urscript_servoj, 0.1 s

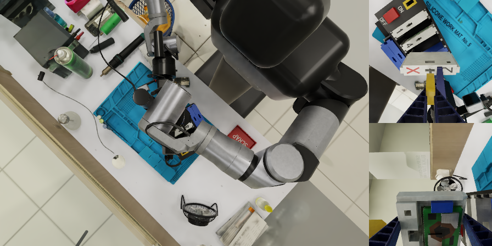R joints -4 -63 48 -118 -48 -26 -13, 340 -80 164, 73 69 -1, 0 -1 -100, 80. L joints -117 31 -76 -81 111 89 -33, 328 -64 265, 0 -1 -100, 69 -73 1, 11. Camera 352 21 1051, -6 -5 -100, -69 72 0
servoj([-0.0634, -1.0963, 0.8296, -2.0643, -0.8361, -0.4533, -0.2254]) # right
rq_move(58) # right
servoj([-2.0345, 0.5336, -1.3187, -1.4133, 1.9370, 1.5540, -0.5745]) # left
rq_move(229) # left

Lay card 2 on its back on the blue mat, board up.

rq_move(91) # right
servoj([-2.0215, 0.5219, -1.3096, -1.4028, 1.9228, 1.5657, -0.3852]) # left
rq_move(255) # left
